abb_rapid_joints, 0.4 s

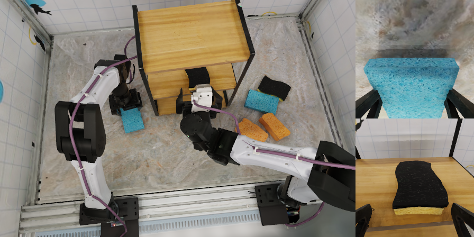R joints 59 96 53 17 57 22, 337 -23 203, 97 -2 -23, -2 -100 0, 91. L joints -12 126 92 -67 4 -21, 357 224 26, -19 -3 -98, 19 -98 0, 68. Camera 28 58 873, 32 -2 -95, -9 -100 -1
T_ROB_R: MoveAbsJ [59.5,96.0,53.2,17.2,57.4,22.3], vmax, fine, tool0;
T_ROB_R: g_MoveTo 91.2;
T_ROB_L: MoveAbsJ [-12.3,125.6,92.4,-67.4,3.8,-21.2], vmax, fine, tool0;
T_ROB_L: g_MoveTo 68.2;

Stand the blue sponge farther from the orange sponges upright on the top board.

T_ROB_R: MoveAbsJ [69.6,89.7,46.9,11.5,66.6,19.6], vmax, fine, tool0;
T_ROB_R: g_MoveTo 60.3;
T_ROB_L: MoveAbsJ [-12.6,115.1,91.3,-76.7,6.4,-26.6], vmax, fine, tool0;
T_ROB_L: g_MoveTo 57.4;
